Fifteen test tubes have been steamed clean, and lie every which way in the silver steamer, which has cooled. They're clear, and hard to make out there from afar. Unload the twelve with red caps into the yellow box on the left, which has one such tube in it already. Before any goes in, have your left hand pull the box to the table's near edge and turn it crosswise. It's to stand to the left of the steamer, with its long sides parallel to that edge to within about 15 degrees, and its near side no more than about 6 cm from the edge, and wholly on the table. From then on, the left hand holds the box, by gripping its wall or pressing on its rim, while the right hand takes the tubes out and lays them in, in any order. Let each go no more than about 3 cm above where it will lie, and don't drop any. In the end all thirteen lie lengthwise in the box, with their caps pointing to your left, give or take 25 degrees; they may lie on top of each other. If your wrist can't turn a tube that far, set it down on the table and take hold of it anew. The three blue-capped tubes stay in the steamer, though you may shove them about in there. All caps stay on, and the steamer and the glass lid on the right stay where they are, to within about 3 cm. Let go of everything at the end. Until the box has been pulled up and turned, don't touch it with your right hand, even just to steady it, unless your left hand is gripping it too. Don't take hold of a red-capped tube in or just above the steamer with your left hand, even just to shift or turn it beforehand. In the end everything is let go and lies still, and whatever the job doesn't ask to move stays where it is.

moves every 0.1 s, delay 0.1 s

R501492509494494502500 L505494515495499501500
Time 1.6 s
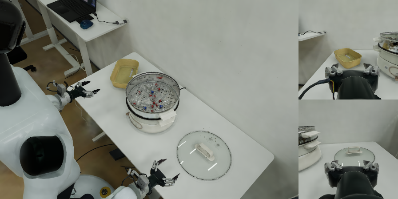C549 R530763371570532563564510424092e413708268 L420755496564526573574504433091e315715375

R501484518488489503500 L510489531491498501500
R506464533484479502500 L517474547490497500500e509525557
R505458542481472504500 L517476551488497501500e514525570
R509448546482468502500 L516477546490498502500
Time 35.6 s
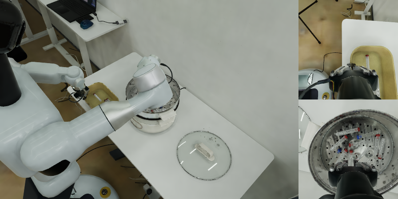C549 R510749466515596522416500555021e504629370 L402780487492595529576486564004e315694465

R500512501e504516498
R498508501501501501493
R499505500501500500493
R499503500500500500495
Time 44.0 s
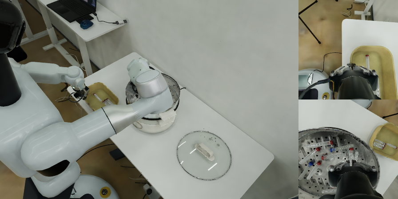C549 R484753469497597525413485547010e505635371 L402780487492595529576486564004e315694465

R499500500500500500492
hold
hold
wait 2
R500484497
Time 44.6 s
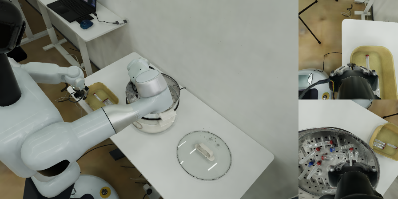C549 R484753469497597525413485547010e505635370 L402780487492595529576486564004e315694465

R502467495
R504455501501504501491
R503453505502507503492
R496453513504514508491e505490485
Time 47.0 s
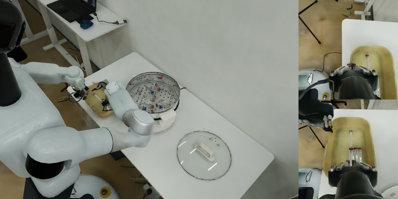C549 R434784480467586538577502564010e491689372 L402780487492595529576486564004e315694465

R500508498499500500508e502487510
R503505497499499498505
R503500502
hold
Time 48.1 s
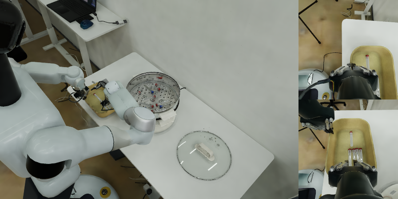C549 R434780479467586539581504559018e494685372 L402780487492595529576486564004e315694465

R511459493498525509500e524472485
R513454492498528512500
R516448493498531515511
R516445493497533517511e515503466
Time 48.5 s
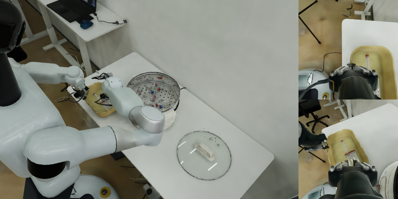C549 R439763477471582549595519524019e502678365 L402780487492595529576486564004e315694465

R519444491495533519508e514495472
R525443492494533518500
R535444493491535518500
R538447490489536518500
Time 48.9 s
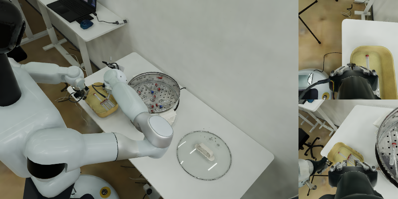C549 R447742473476581554586544474027e507677355 L402780487492595529576486564004e315694465

R548455488487537515500e508487488
R551463485485536514500
R555479484483536512500
R558492484482537510500
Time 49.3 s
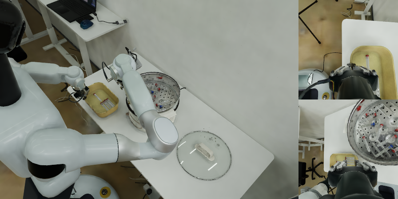C549 R465727465484587546548547426027e509673351 L402780487492595529576486564004e315694465

R554510484480537507493e494509511
R550520485480537505493e490513518
R534530489481535504494
R532534489481533500500
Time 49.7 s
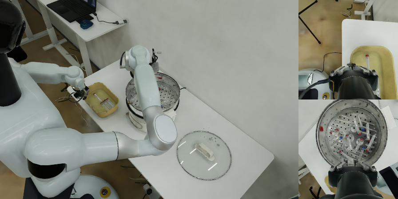C549 R486731458496597525495524403022e508673355 L402780487492595529576486564004e315694465

R523528493485525498500
R517521496490518497500
R507511498495509498500
R501504499
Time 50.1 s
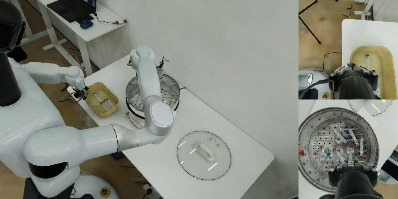C549 R494742455503600507464507407021e507667363 L402780487492595529576486564004e315694465

hold
hold
hold
R500513501
R500525502
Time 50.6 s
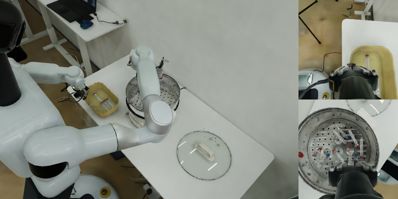C549 R494742455503600506463507408021e506668364 L402780487492595529576486564004e315694465

R498528500e491528500
R497523499e490528500
R494516500
R497512500
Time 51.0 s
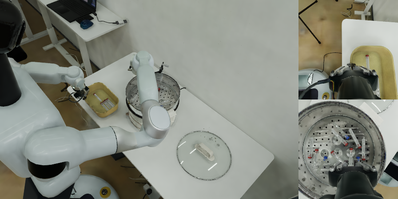C549 R494751456504600506463507407021e504675364 L402780487492595529576486564004e315694465

R499507501500500501493
R499506500500500501493
R499505500500500500495e497508499
R499504499e497508499
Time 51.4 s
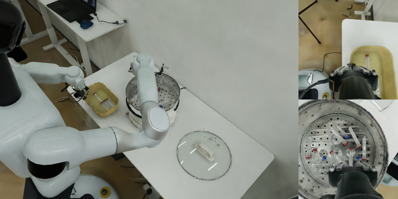C549 R494753456503600506462507408015e503677364 L402780487492595529576486564004e315694465

R498503499500500501486
R498502499500500501486
R499502499500500501492
R499502499500500501492
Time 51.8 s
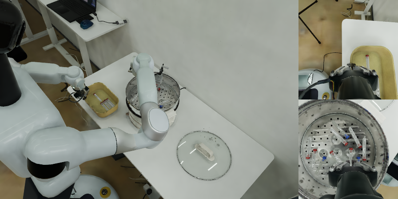C549 R494753456503600506462507408010e503677364 L402780487492595529576486564004e315694465

R499502499500500500492
R499502499
R499501499
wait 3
R498487499500498501492
R497473499501497501492
R499463503506489500492
R498461505510482501492
R485457507515472502492
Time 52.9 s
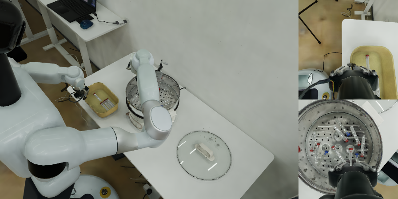C549 R491745455499599510473510404010e505673361 L402780487492595529576486564004e315694465

R475449512520464501492e507509474
R460455516522461499492e501516480
R449468519523462498492
R440488519522461494492
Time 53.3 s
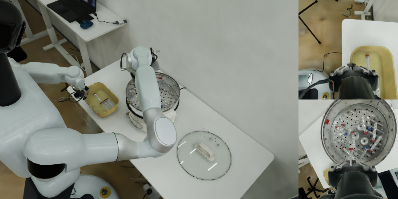C549 R479729461487593534523536410010e508676353 L402780487492595529576486564004e315694465

R440501518521461491492
R439522514518460489492
R442534513517461487492
R449545509513463486492
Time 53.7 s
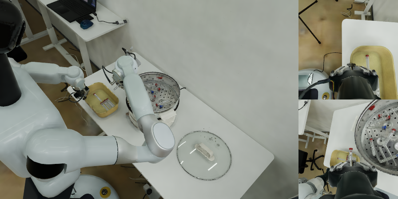C549 R457732470476583550572550452010e506681352 L402780487492595529576486564004e315694465

R455549506511465486492
R464551506510467486492e506465526
R476551503508467483492e503462532
R484553505507466481492
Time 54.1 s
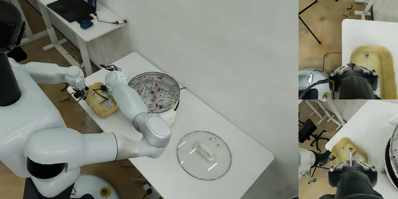C549 R439751474465580550592539503010e504680358 L402780487492595529576486564004e315694465

R482557506507465482492
R484556506506467484492
R488552507505468486492e476481548
R493540508503478490492e477487539
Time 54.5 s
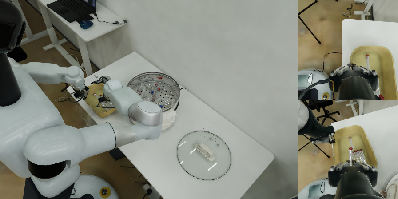C549 R431773476461583540585516550010e499674372 L402780487492595529576486564004e315694465

R499531507502487492492
R498521506501494496492
R497517504
R498508504501499499514
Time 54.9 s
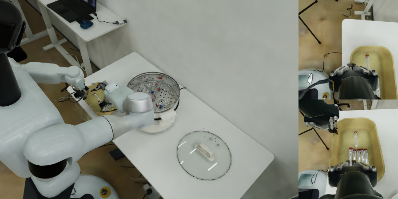C549 R429785478461585536576508564010e492673382 L402780487492595529576486564004e315694465

R500505500500499499508
R501503499500500500505
R501499502e500503498
R501498502
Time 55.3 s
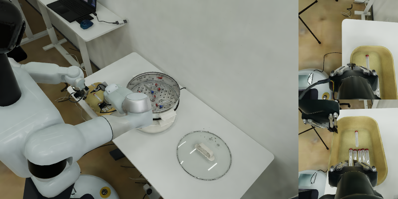C549 R428787478461585536576508565018e491674383 L402780487492595529576486564004e315694465

R502497502
R501498502
R501498502
R501499501
hold
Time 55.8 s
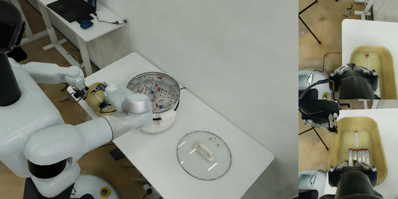C549 R428787478461585536576507564018e492674382 L402780487492595529576486564004e315694465

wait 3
R504480497500499499500
R508459494
R515441496504494497500
R520436494507488495500
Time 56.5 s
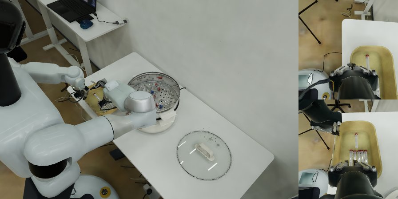C549 R430777476461585535575506566018e496667380 L402780487492595529576486564004e315694465

R527435491507486494500
R531436490507486493500
R537439489505487491511
R540442487504487491511
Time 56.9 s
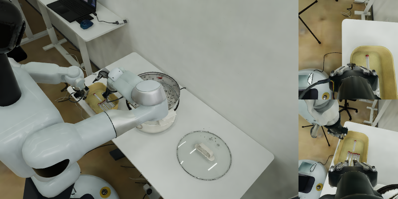C549 R439752472461585535560495580019e504647373 L402780487492595529576486564004e315694465

R546446487503486490509e509452474
R552452485502486489500
R556459485500487489500
R561466483498486488500
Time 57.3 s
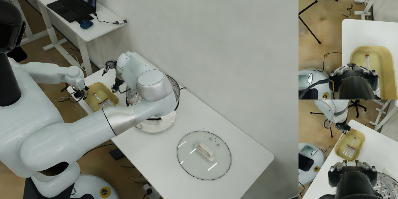C549 R456732466466589529540486591028e507629364 L402780487492595529576486564004e315694465

R566479482496486487500
R569488482495486487500e500488491
R568504482492486487492e500501501
R566514484491486487492
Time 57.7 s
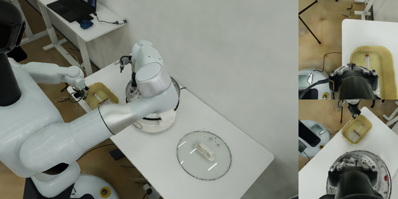C549 R482725458478596516516487598028e506620360 L402780487492595529576486564004e315694465

R560527483488485487494
R557533483487484487500
R547537486487486489500e493526527
R537538487488488491500e493530526
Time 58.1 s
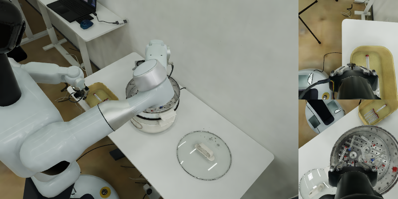C549 R506734451495600497492502600022e504623367 L402780487492595529576486564004e315694465

R515526494493494496500
R503511498497499499500
R499502500
hold
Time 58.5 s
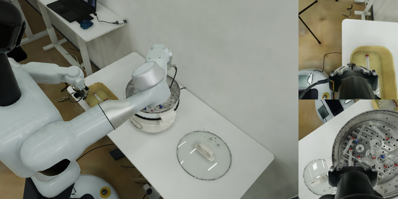C549 R513742449501599489485511598022e502629373 L402780487492595529576486564004e315694465

R499502499
R499502499
R499502499
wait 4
R500512499
R501525498
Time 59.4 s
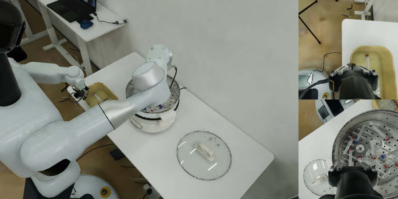C549 R513743449501599489485511598022e502630373 L402780487492595529576486564004e315694465

R501527496
R500521496
R501514499e504514498
R501510499e504513497
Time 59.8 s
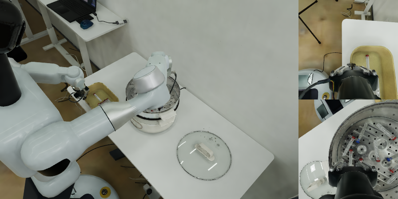C549 R513751447501599488485512598022e503634374 L402780487492595529576486564004e315694465

R499507500501500501493
R500505500500500500493
R500505499500500500495
R500504498
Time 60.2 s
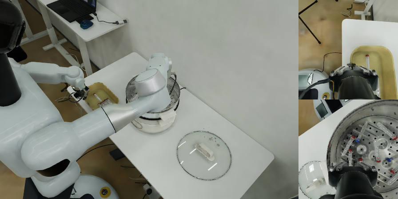C549 R513753448501599489484511598015e503637373 L402780487492595529576486564004e315694465

R500503497500500500486
R500502497499500500486
R500502497499500500491
R500502498500500500491
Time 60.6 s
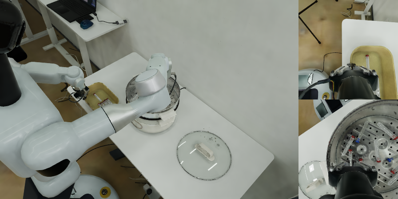C549 R513753448501599489484511598010e503637373 L402780487492595529576486564004e315694465

R500501498500500500491
R500501498
R499501499
R499502499
R500502499
R500501499
R500501499
R500501499
R500501499
R500502498
R500502499
R492488502501501501491
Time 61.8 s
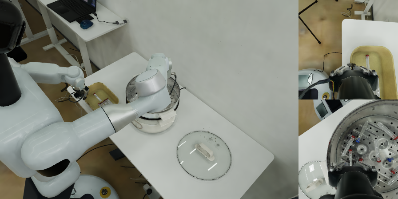C549 R513753448501599489484511598010e503637373 L402780487492595529576486564004e315694465

R485474504501502502491
R472460512506507506491
R463454518512512509491
R454454517513514512491
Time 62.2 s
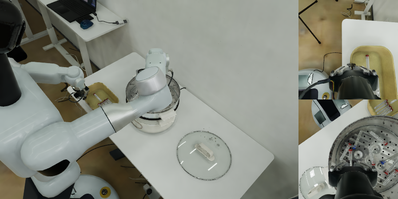C549 R504744450494600493492506599010e505633370 L402780487492595529576486564004e315694465

R450455516512515513491
R446460518510515513491e511500477
R443463518509514513491e509506481
R437473520507514514491
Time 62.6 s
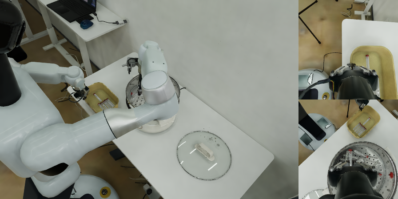C549 R484728457477597511515492599010e509629360 L402780487492595529576486564004e315694465

R436482519506513513491
R437503518504513512491
R438520517502512511491
R444538514499512511491
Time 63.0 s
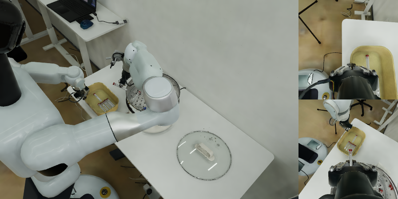C549 R460725465465590525537489592010e510636360 L402780487492595529576486564004e315694465

R449547513498512510491
R457555512496512509491
R459557511495512509491
R464559511494512508491
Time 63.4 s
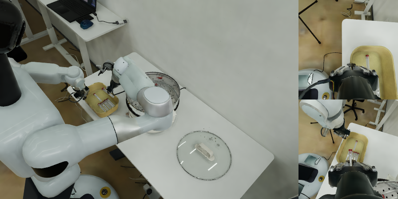C549 R442744470458586529554498584010e507654367 L402780487492595529576486564004e315694465

R466560509493512507491
R471562509492512505491e474540522
R472563508492512505491e471537522
R480554506493509503491
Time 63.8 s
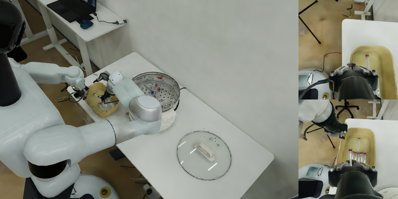C549 R431769474456585528568511572010e498672375 L402780487492595529576486564004e315694465

R485545504495506503491
R491529505498503501491
R495520502
R497508502500500500514
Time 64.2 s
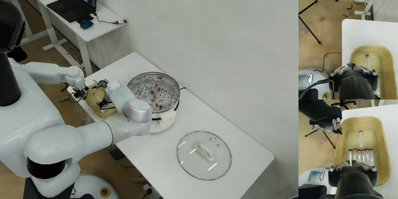C549 R426785476455585527573518566010e490681379 L402780487492595529576486564004e315694465

R500506500500500500508e499494505
R502503499500500499505e501492505
R505499502
R503497503
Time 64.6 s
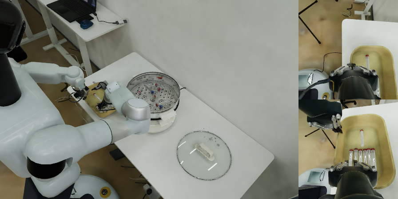C549 R425787475455585526573518566018e489681381 L402780487492595529576486564004e315694465

R501498502
R501498502
R501498502
hold
hold
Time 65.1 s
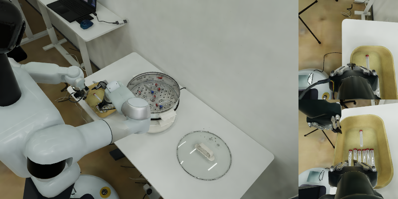C549 R425787476456586527573517566018e490680381 L402780487492595529576486564004e315694465

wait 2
R504482498501499500500
R509464497501497500500
R517448498505491499500
R522441498507487498500
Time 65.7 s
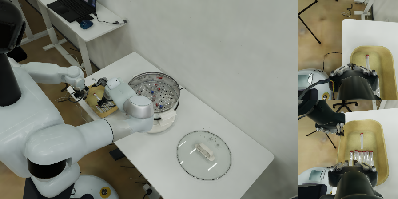C549 R426777475454585526570517570018e493675380 L402780487492595529576486564004e315694465

R528439496508485497500
R531440496508484497500
R536443495508485496510
R540445495508485495510
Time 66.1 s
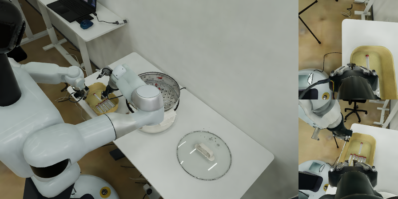C549 R435753473450583524552507585019e502657375 L402780487492595529576486564004e315694465

R546450494507485493507
R551453494507485492500
R556460494506485491500e509473482
R561466494505486490500e507480483
